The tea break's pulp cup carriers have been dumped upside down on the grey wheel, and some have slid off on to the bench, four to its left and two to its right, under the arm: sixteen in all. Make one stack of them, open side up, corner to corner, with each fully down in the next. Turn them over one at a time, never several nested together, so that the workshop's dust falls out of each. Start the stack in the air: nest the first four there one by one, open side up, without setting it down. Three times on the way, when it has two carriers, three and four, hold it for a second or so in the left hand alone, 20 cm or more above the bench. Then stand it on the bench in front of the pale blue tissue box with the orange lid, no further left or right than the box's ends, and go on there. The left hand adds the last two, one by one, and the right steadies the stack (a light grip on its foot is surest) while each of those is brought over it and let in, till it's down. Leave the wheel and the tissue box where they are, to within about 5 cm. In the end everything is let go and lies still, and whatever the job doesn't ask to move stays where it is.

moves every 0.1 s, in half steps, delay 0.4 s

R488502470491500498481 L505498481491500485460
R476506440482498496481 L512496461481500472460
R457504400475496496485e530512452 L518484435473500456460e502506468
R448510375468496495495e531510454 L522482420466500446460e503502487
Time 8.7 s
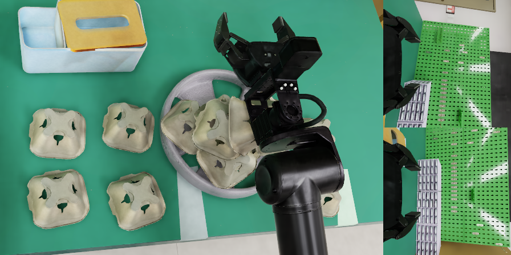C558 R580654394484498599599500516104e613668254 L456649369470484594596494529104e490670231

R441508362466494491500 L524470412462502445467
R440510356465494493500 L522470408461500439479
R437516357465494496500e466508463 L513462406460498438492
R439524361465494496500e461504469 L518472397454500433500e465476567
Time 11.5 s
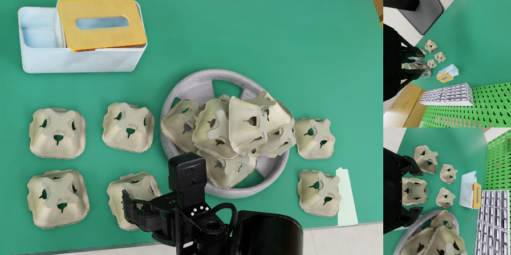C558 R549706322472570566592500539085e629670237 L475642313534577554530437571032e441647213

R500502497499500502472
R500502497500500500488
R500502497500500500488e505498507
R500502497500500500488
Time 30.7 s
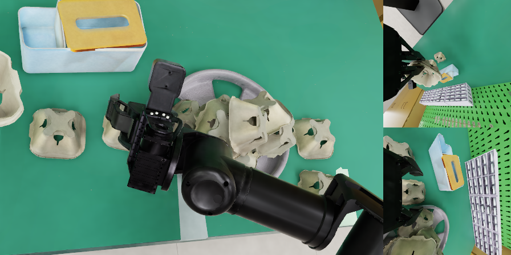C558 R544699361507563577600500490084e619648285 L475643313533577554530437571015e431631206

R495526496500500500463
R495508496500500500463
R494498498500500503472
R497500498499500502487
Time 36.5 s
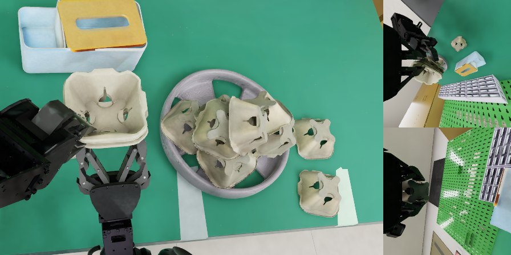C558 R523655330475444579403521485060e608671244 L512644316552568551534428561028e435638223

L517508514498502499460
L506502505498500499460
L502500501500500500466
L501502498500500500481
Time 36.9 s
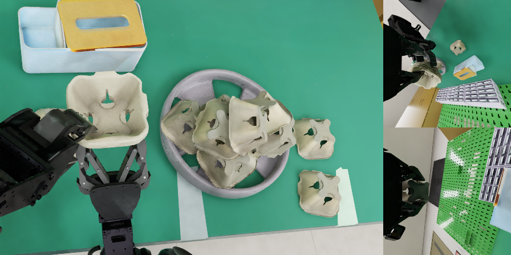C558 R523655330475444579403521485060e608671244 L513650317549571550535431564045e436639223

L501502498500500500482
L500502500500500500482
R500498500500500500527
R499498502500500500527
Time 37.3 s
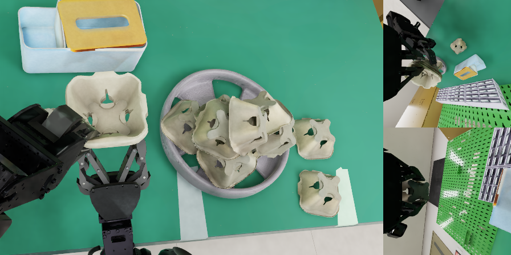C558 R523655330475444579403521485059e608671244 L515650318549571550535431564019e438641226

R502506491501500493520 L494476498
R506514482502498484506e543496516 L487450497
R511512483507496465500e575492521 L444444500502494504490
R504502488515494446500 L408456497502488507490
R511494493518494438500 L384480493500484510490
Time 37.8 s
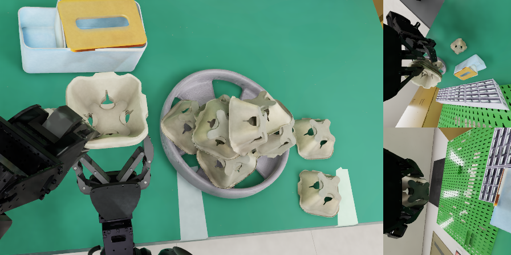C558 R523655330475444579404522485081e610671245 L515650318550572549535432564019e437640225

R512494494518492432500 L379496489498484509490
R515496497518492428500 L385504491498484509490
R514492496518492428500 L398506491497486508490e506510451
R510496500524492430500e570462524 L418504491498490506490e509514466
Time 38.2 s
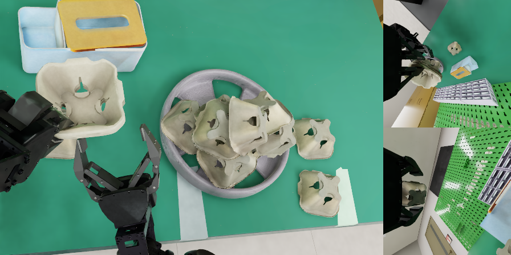C558 R523656328457449574415550485084e623669247 L503642316545573551534433566019e433635221

R506498502528488433500e558460533 L431500497500490503490
R504512514532486434500 L461500498500494503490
R501516518537482437500 L486500499
R494528521540478440500
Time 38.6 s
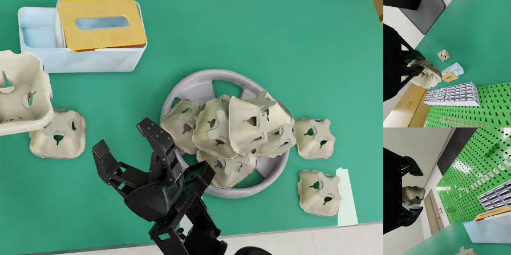C558 R525656327430470565454588491084e640663251 L482643314536577553532436570019e431631210

R492534527541474441500
R490542533545472443500 Le494488498
R488544539548468446500 Le494486498
R483552540547466450500
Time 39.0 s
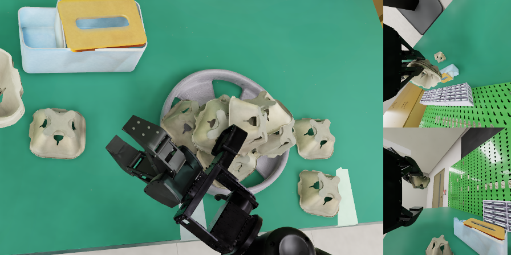C558 R524660328414494550499599511084e649654261 L475643314534577554530437571019e432632207

R479550542547464453500e456462569
R475554541546460455500
R473552545546460457500
R473556545546460457500
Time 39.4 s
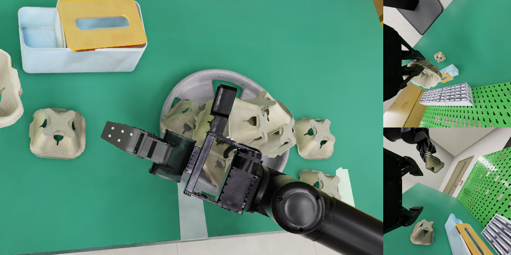C558 R521670332407517531531583546084e649644275 L475643314533577554530437571019e431631206

R472558542545458456500
R473556540543458458500
R472554539545458459500
R477550533538464464500
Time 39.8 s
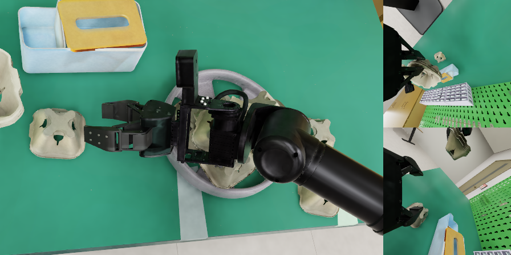C558 R517682340410540513534550580084e637636288 L475643314533577554530437571019e431631206

R478544528533470468500
R488524516519484482500
R493506505507496495500
R503502502
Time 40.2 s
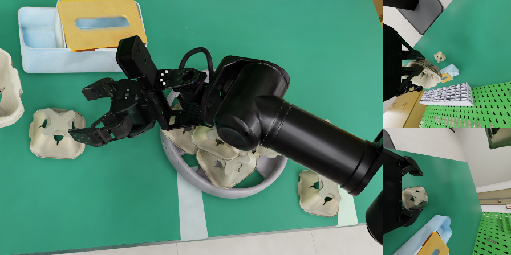C558 R512695347423563504516513598084e621628298 L475643314533577554530437571019e431631206

R503502502
hold
hold
hold
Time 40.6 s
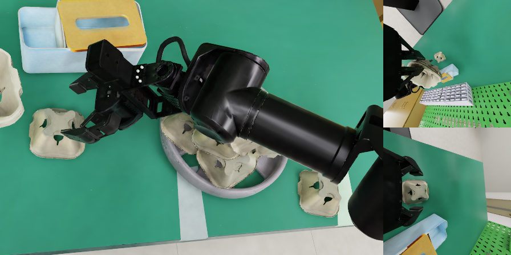C558 R509699350430571505507500600084e612625300 L475643314533577554530437571018e431631206

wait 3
R488538503
R476574504502500501500
R482586491
R493576489
R498542496498500499463
R498518493498500499463
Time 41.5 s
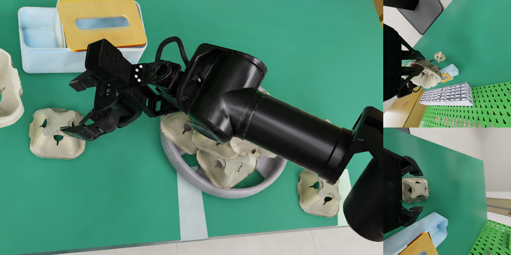C558 R508702352429570506507498600084e609626299 L475643314533577554530437571018e431631206

R497502495500500500472
R497502498500500500487
R498500496500500500487
R498500496500500500487
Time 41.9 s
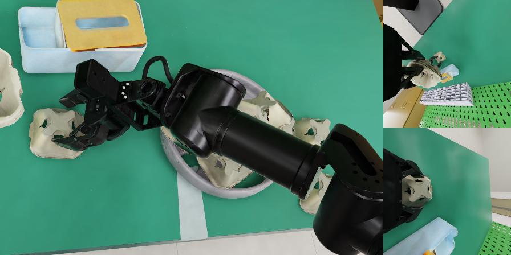C558 R507714351430571506507499600068e602632296 L475643314533577554530437571018e431631206

R498500496
hold
hold
R500476500
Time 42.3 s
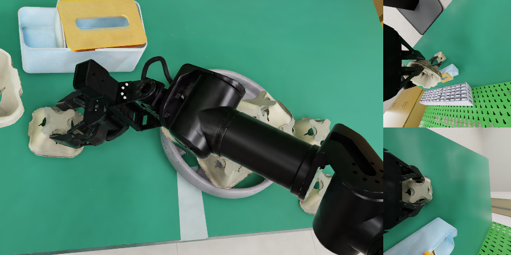C558 R507714351430571506507499600061e602632296 L475643314533577554530437571018e431631206

R500450500
R502410497491508508490
R507386491482514516490
R522386482467526530490
R529396472455536538490
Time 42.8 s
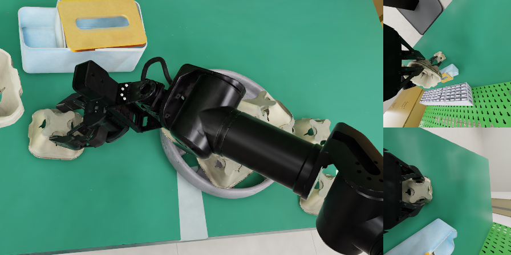C558 R507712349430571505507499600061e604631296 L475643314533577554530437571018e431631206

R538418464448540540490
R535428462449540542490e592556445
R535436462448540540490e583564433
R535440459447540542490
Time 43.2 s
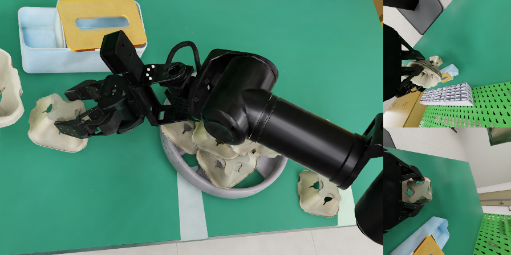C558 R509691346420560504521521596061e619628298 L475643314533577554530437571018e431631206

R535444462447538545490
R534450460447536545490
R530458465446532546490
R526458464446530549490
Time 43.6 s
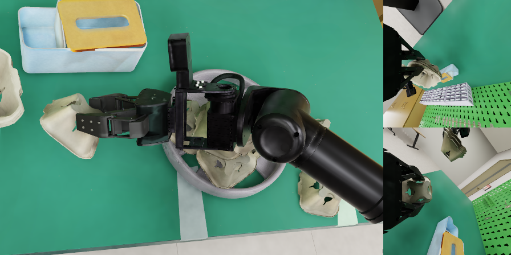C558 R515675339408537511533562571061e637637288 L475643314533577554530437571018e431631206

R522466469449526552490
R518470471451522556490
R512476479455518561490 L520488503500502497490
R505480481457514565490e463558428 L541476507500504497490
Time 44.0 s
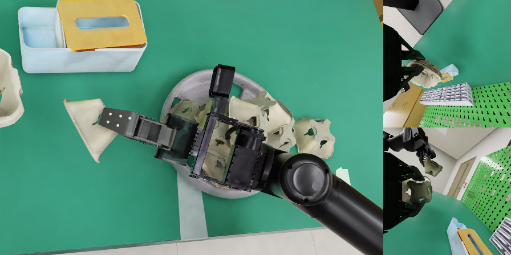C558 R521663333404511526520592533061e647647273 L475643314533577554530437571018e431631206

R500490490460510567490e443558440 L567462509502510497490
R497498498464508568490 L581456510504512495490
R493506505470506571490 L594466513502514494490
R488508506473504573490 L601476514502516494490e515526578
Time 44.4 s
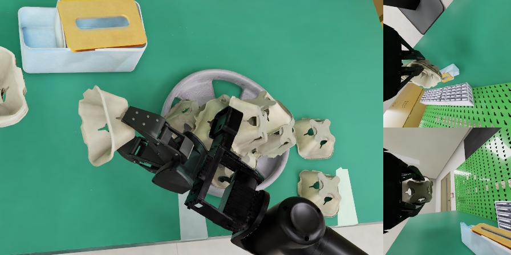C558 R525655328411482541480598499061e647656259 L477642314535577554530437571018e430629208

R484512508473502570490 L594494510504514495490e533560574
R483508509474502569490 L594502510505514491490
R484506508477502561490 L572510506502510494490
R482506506481502554490 L559510506501508496490
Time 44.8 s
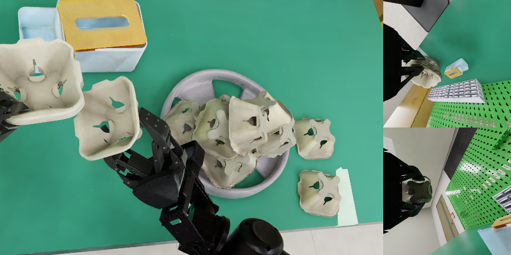C558 R525653328431450553433572481061e633665251 L494635316542575551532435569018e428624218

R488502506491502528490 L536504503501506498490
R489500504498500506490e485494516 L514500501
Re504496514
hold
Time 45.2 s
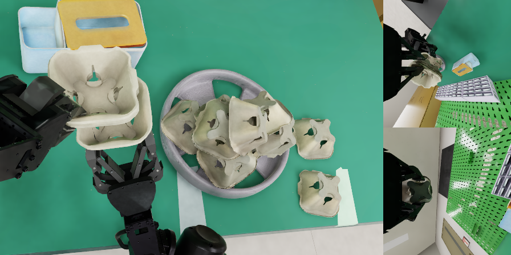C558 R524654329461434564408528473061e613669252 L510636318549572550534432565018e433633229

hold
hold
hold
L500516500
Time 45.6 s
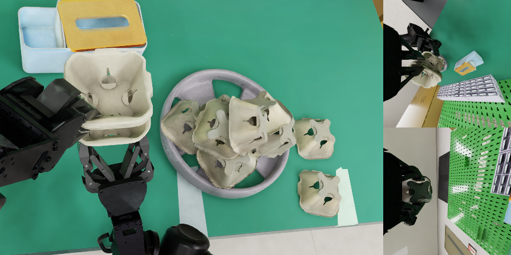C558 R523655330466433566406520473061e608668254 L513636318550571549535432564018e435634231

L502530501502500497490
L501538498
L498536499500500497490
L500526500
L498522499e510520485
L492508491501500498532e505514481
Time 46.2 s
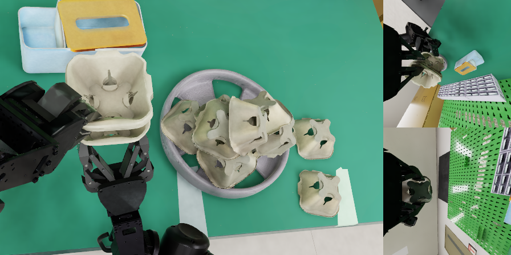C558 R522654330466433566406521473060e608668254 L513639319551570550535430563018e435635229

L487496484500500497532
L493516487498498503527
L505544494495498506509
L520544503495500503500
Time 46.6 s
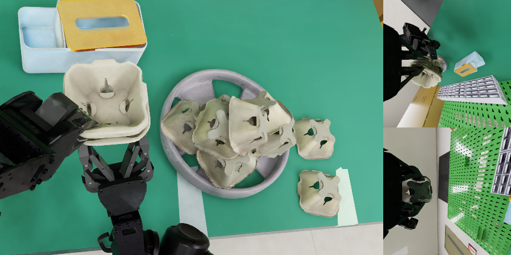C558 R522654330466433566406521473060e608668254 L513644318552569550534429562020e435637226

L525528517
L514508514498500499460
L506502505498500499460
L500500500500500500462
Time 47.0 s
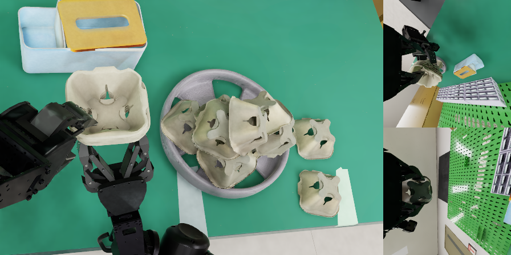C558 R522655330466433566406521473060e608668254 L512648317550571550535431563049e435638224

L500502500500500500478
L500502500500500500478
L501502498499500502478
R500498500500500500526
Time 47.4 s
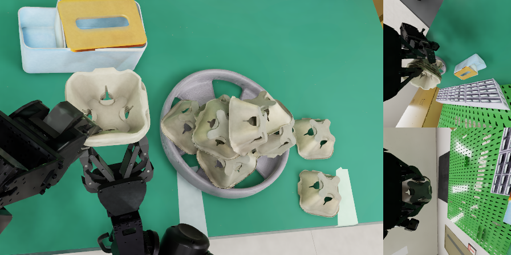C558 R522655330466433566406521473060e608668254 L515650319550571549535431564023e437640227

R500498500500500500526
R504508488503500492519 L496478499
R510520477506498482506e549498506 L491454498
R514522473511498460500e588496501 L490442503
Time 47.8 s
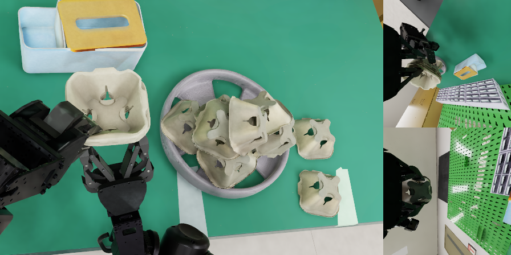C558 R522655330466433566406521473062e608668254 L515650319549572549535432564022e437640227

R511514470517496442500 L490448503
R518508468522496433500 L495468503
R517510465525496426500 L498484503
R523506470527496424500 L499494502e490486500
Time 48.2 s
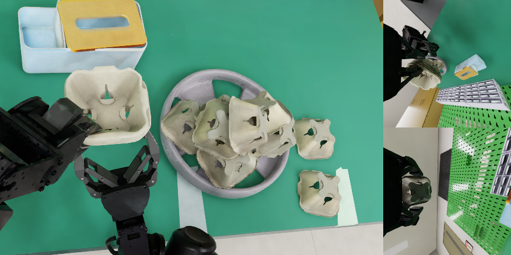C558 R523657328459435564409531474084e615668254 L514646318550572548535433565022e437639228

R525504471525498426500 L499496502e490486500
R534504479524498425500e594452485
R540504481521498425500e585446488
R561504494522502426500
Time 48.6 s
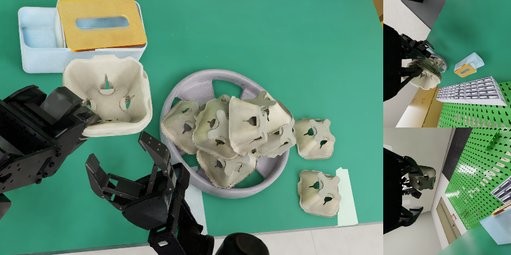C558 R525660322428455552438576481084e637663252 L513641319550572549535432564022e437638230

R567504496522500426500
R582504506522502423500
R590502512522504423500
R604504520521506422500
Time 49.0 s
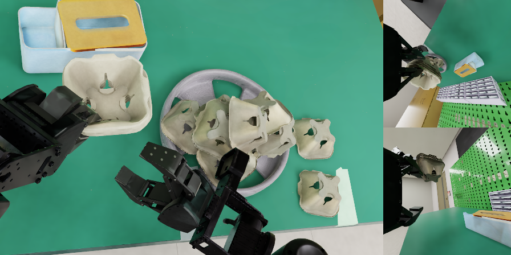C558 R532663318412494547491599495084e657652251 L513641319549572549535432564022e436636230

R614504526521506422500
R626502533521506422500
R631502537521508422500
R633502538521510422500
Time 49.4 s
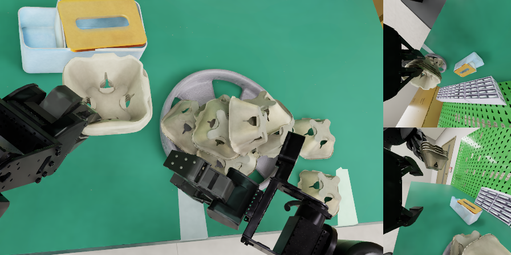C558 R549666319422537551547588508084e671636253 L513641319549572549535432564022e436636230

R628504537520508426500
R612502535518506435500
R602504532515508443500
R556502519508504468500
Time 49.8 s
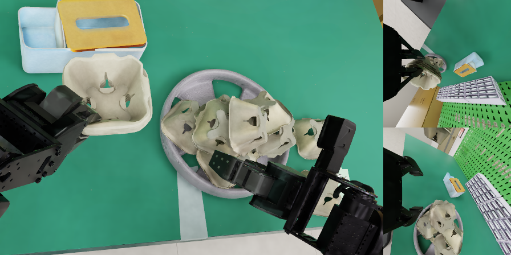C558 R576669326456566561588546513084e678619255 L513641319549572549535432564022e436636230

R515500504501502493500
hold
hold
hold
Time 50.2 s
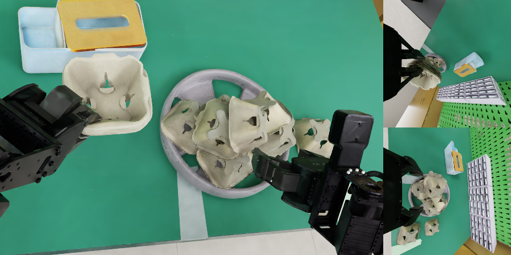C558 R598670332490570570599502512084e680614256 L513641319549572549535432564022e436636230

R500502516500498520500 L505528509499492502490
R501500531498496542500 L510558520498484503490
R517504546496498553500 L523594526495478506490
R518504552496496560500 L527618534494472508490
R520510552496498560500 L534636534491472508490
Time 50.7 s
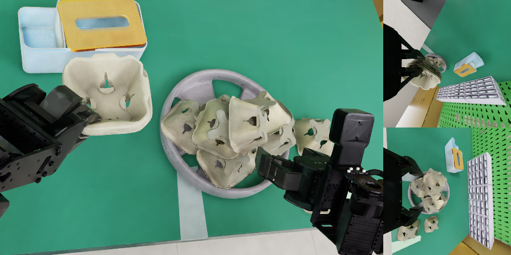C558 R597670333488570570599504512084e680613255 L513642320548572550535432565022e436637231

R517514549495498558500 L534642537491470511490
R503536538495498542500 L534646537491468511490
R488552531498500529500 L535648533491470508490
R476554514498500516500 L527638527492476507490
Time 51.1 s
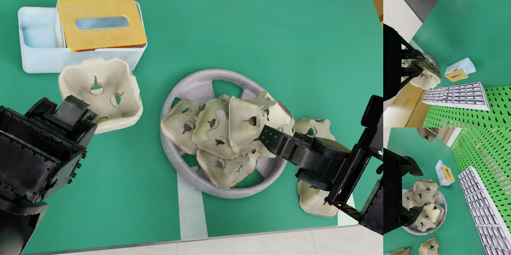C558 R597668342456559568588545517084e683606251 L515660327534575557525434571022e444645234

R478550505 L519630518492480507490
R489528501499500502463 L509610507496490505490
R496512499499500502463 L507594498496496502490
R500504500500500500472 L499572494
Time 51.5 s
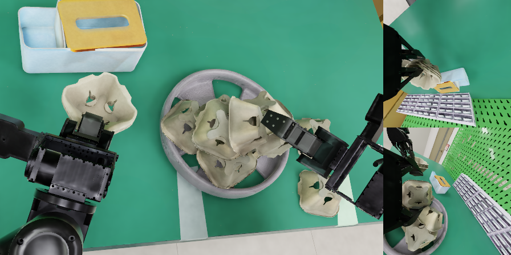C558 R596674349440546566571568517084e682612252 L520687336515578560512438577022e459657239

R500502500500500500490 L502552494
R500502500498500499490 L501528496499500502518
R500502500498500499491 L501512496499500502518
L502504497500502500515
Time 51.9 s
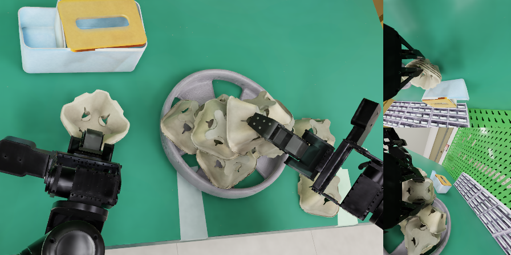C558 R594679350440545566570569517058e680617253 L522707338508580560508440579022e468662239

L502504497498500499505
L500504497e506506492
hold
hold
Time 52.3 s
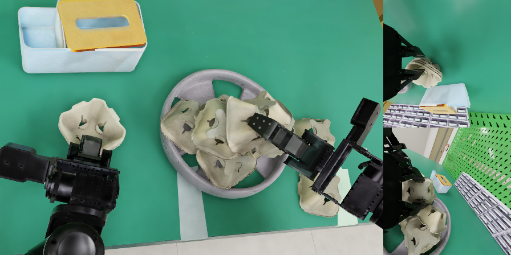C558 R594679350440546566571569517058e680617253 L522712338508580560508440580036e470663238

hold
hold
hold
R514476496 L498478483
